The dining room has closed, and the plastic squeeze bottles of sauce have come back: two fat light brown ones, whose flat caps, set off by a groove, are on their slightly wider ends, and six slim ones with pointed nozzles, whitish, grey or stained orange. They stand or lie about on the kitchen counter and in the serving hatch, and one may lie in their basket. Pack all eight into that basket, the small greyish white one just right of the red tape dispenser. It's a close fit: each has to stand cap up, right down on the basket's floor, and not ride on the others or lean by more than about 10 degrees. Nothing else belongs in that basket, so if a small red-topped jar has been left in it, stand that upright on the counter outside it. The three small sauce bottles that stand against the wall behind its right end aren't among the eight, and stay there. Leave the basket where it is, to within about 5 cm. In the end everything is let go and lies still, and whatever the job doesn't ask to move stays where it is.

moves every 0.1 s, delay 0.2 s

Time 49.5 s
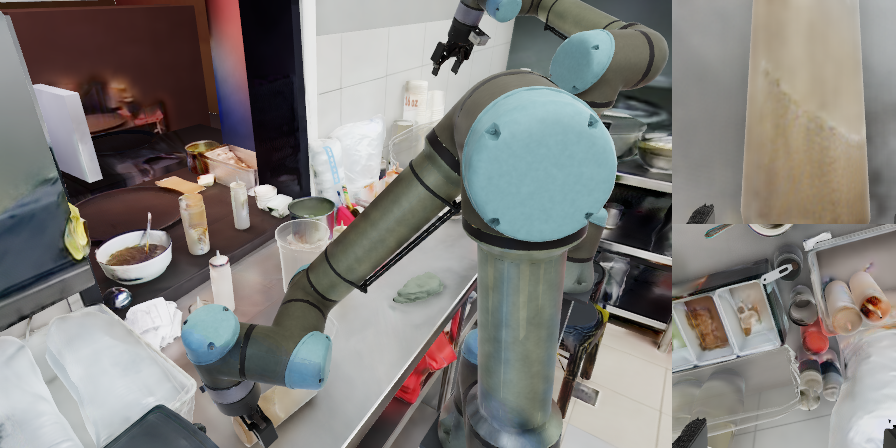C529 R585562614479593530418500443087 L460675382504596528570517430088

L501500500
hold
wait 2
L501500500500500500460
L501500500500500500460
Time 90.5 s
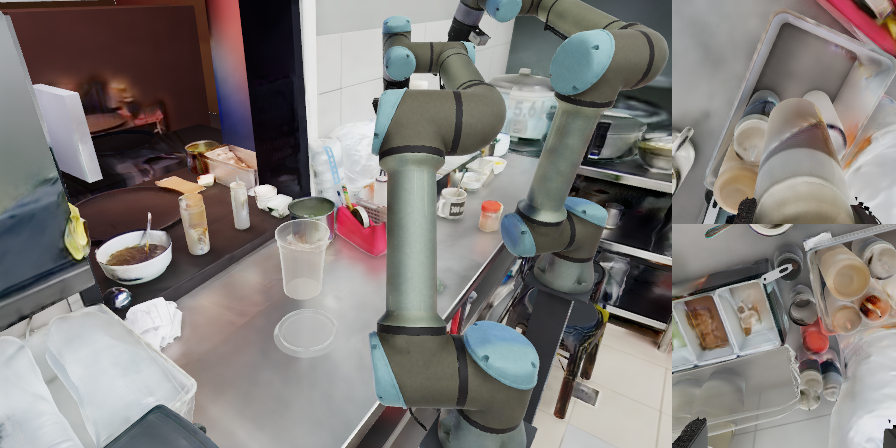C529 R585562614479593530418500443087 L547596582508596528404500527049

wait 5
L500510500
L500521500
L500533500
L500536500
L500539500
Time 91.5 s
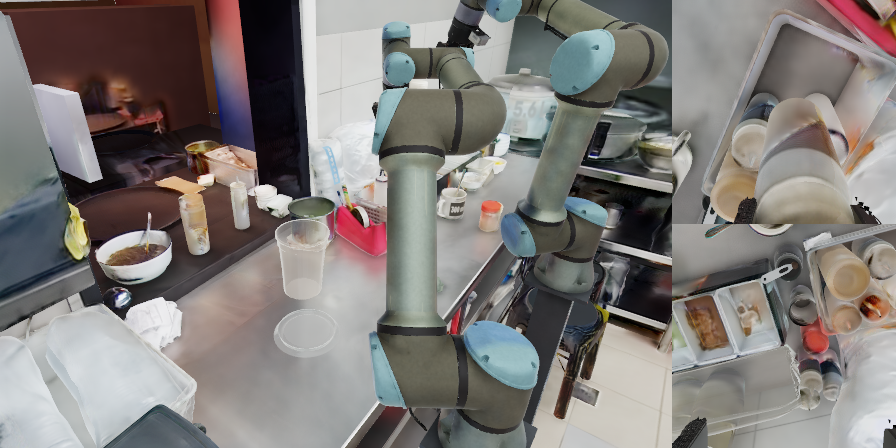C529 R585562614479593530418500443087 L546602582508596528404500527049

L500538500
L500538500
L500539501
L501541502
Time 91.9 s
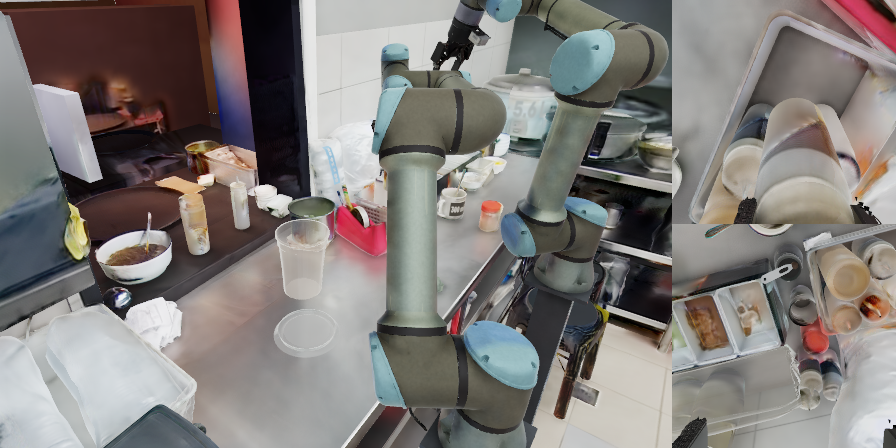C529 R585562614479593530418500443087 L546616582508596528404500527049

L502542503
L503542503
L504542503
L503542503
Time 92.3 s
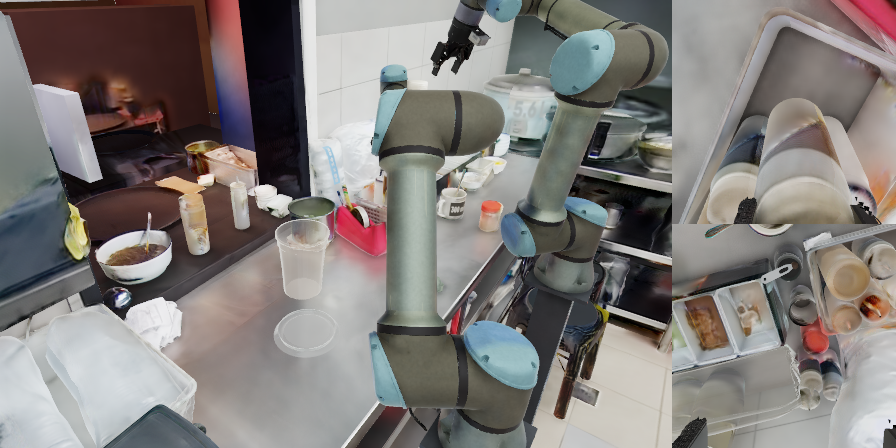C529 R585562614479593530418500443087 L547629583508595529404500527049

L503541503
L502533502
L502525500
L501514500
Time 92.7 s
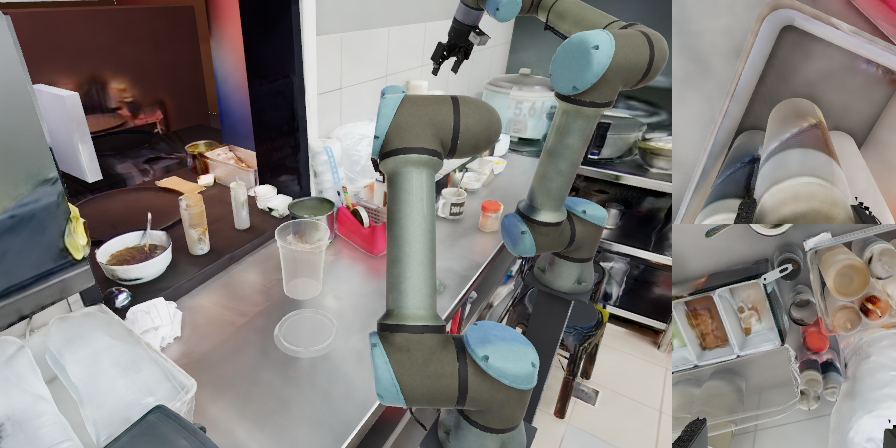C529 R585562614479593530418500443087 L547643584508596529404500527049

L501508500
L501504500
L501503500
L501503500
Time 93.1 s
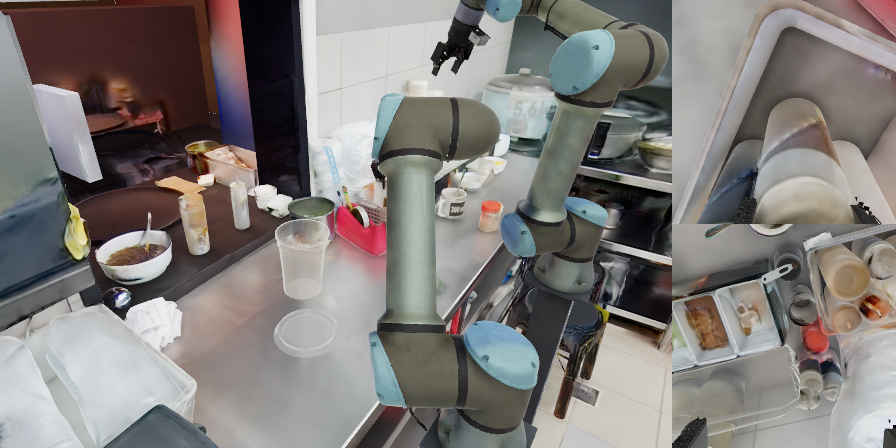C529 R585562614479593530418500443087 L547646584508596528404500527049

L500502500
hold
hold
hold
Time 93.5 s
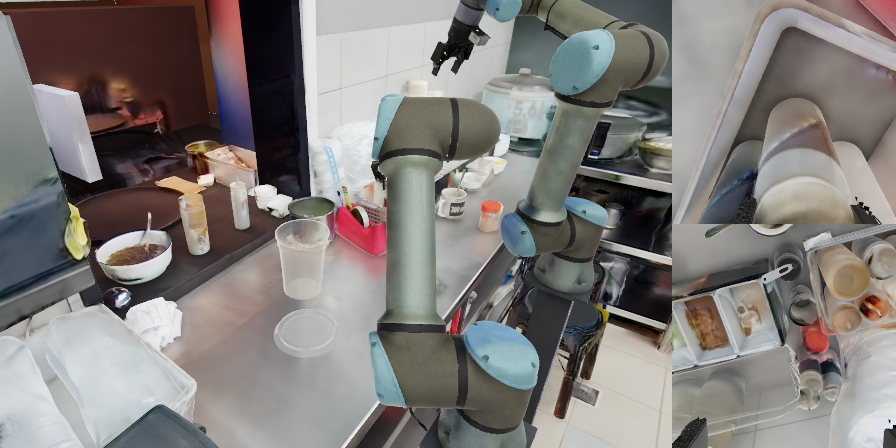C529 R585562614479593530418500443087 L548646584508596528404500527049

L500501500500500500514
L500501500500500500512
L500500500500500500512
L500500500500500500507
L500488499
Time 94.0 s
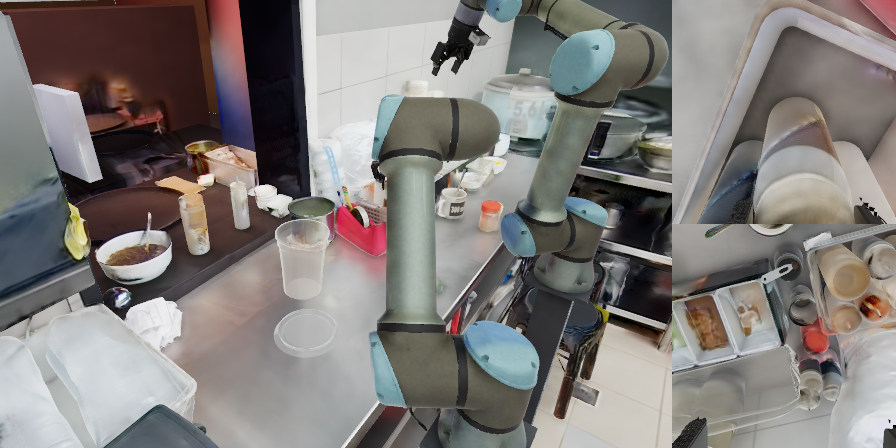C529 R585562614479593530418500443087 L548646584508596528404500527057

L500477500
L498459498
L495450497500499500500
L476449484500495500500
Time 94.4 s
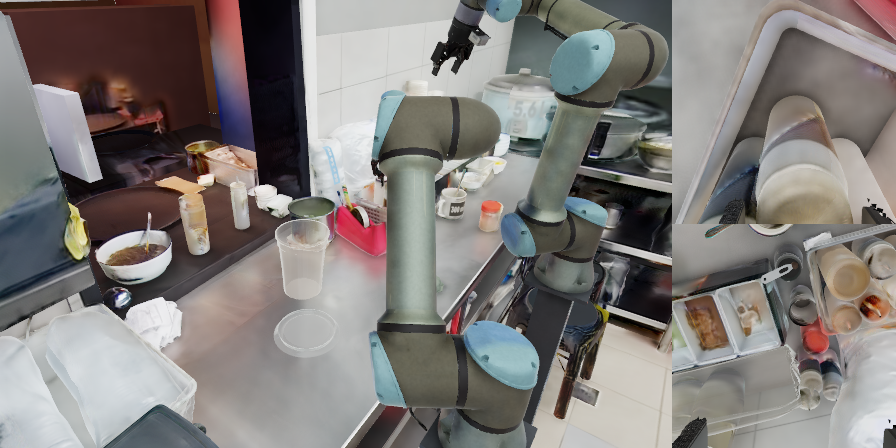C529 R585562614479593530418500443087 L548640584508596528404500527061

L459454473501492500500
L443466461501490501500
L439475458501490501500
L436484455500489501506
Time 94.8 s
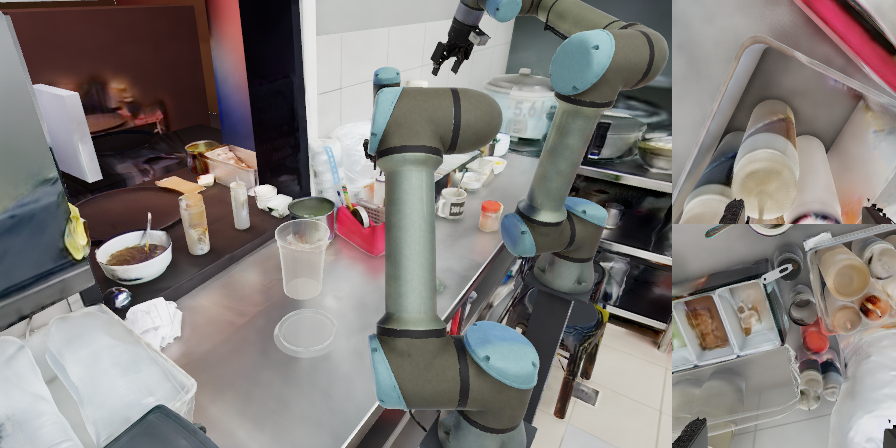C529 R585562614479593530418500443087 L538626577506596529402500521061

L435486456501489500506
L435488456501488501510
L435488456502486501500
L435488456502485501507
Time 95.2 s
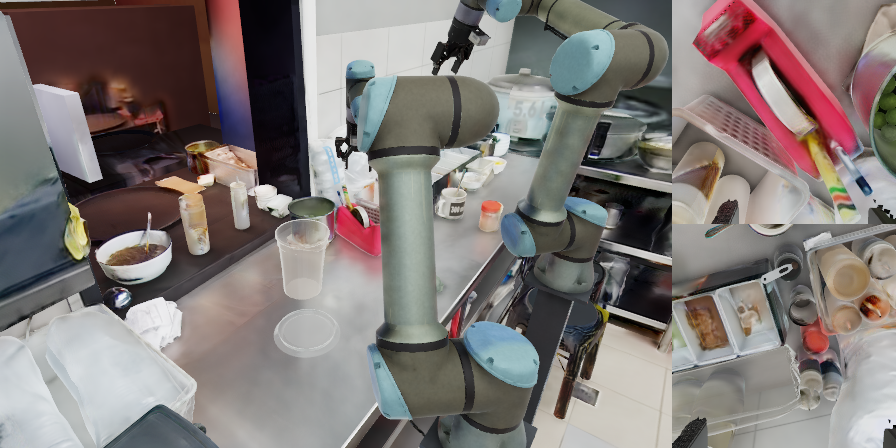C529 R585562614479593530418500443087 L514620562501596529400499507067

L434489457503485500500
L432491460503485501506
L430492462503485501500
L428494467502485501506
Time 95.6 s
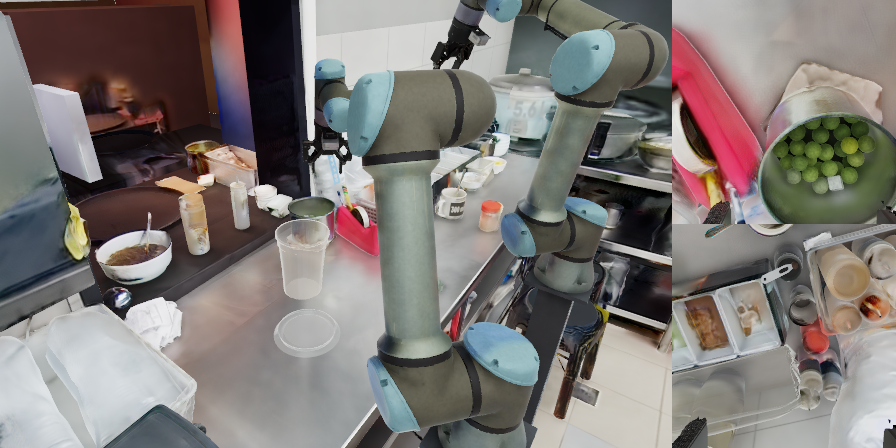C529 R585562614479593530418500443087 L490617546494595531401498488074

L426495470503485500500
L425497476503485500506
L424500479503486501500
L423502484503487501505
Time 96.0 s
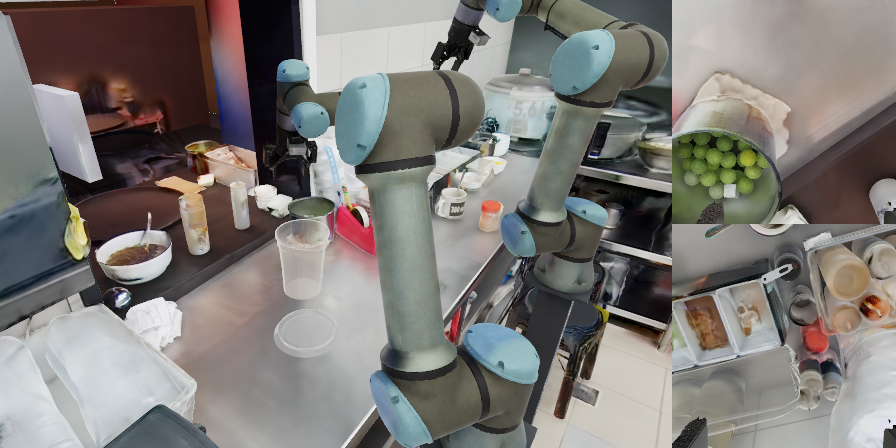C529 R585562614479593530418500443087 L463615534487594532405498470080

L422503485503488501500
L422504487503489500500
L422504487503490500500
L425504487502492500500
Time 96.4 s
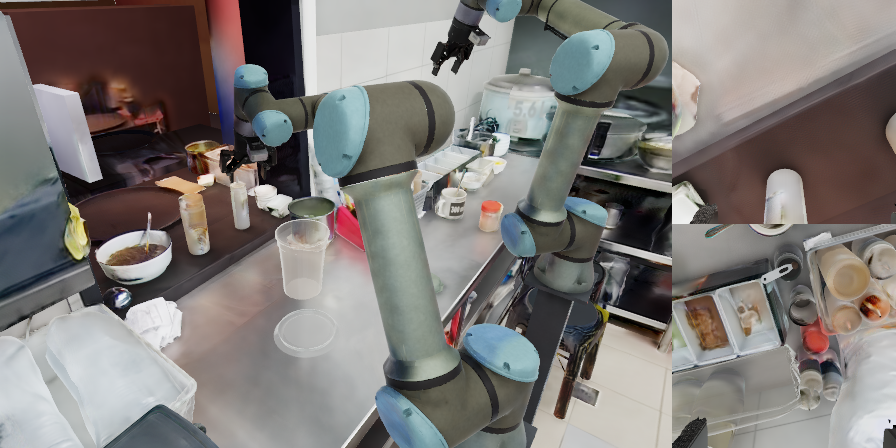C529 R585562614479593530418500443087 L435616528481592533411498454085

L428504487502494500500
L445503490501497500500
L460503493
L481501497
